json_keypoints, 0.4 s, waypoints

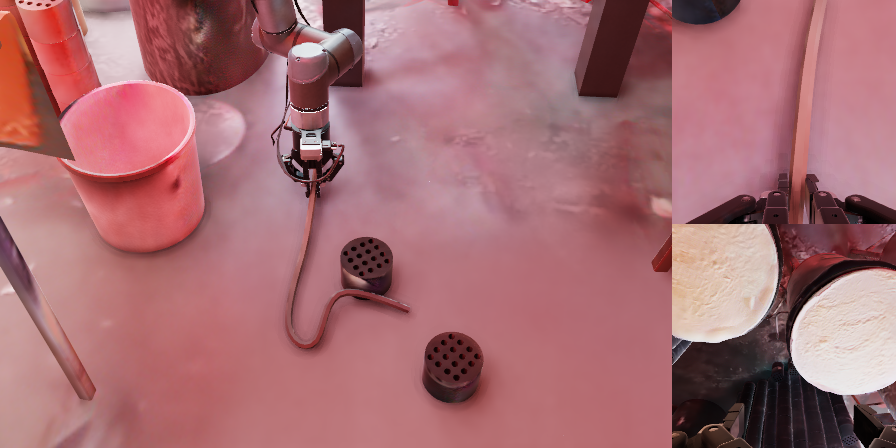R 373 -379 1159, 46 -1 -89, 3 100 0, 88. L -417 338 31, -17 -1 -99, -10 100 1, 16. Camera -1491 173 1205, 64 7 -76, 9 -100 -2
{"right": {"points": [318.0, -377.9, 1266.0, 371.6, -432.9, 1159.3, 374.3, -325.3, 1159.4]}, "left": {"points": [-396.9, 339.0, 148.8, -418.8, 356.1, 30.7, -415.3, 320.0, 30.3]}}

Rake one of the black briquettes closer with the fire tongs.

{"right": {"points": [318.0, -377.8, 1266.1, 371.6, -432.9, 1159.3, 374.3, -325.3, 1159.5]}, "left": {"points": [-383.3, 337.2, 145.9, -403.4, 346.2, 27.5, -401.4, 325.9, 27.3]}}
